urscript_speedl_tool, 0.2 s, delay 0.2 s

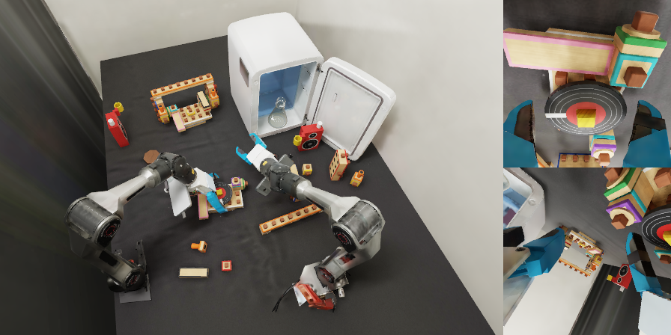R -6 894 633, -31 60 74, -66 43 -62, 55. L -101 979 467, 32 94 10, -27 -1 96, 119. Camera 1030, 1 86 51, 100 -1 0

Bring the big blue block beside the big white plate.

speedl(in_tool([0.148, -0.163, -0.091, 0.28, 0.36, 0.62]), a=5) # right
rq_move(124) # right
speedl(in_tool([0.056, 0.183, -0.160, -0.66, 0.26, 1.03]), a=5) # left
rq_move(24) # left
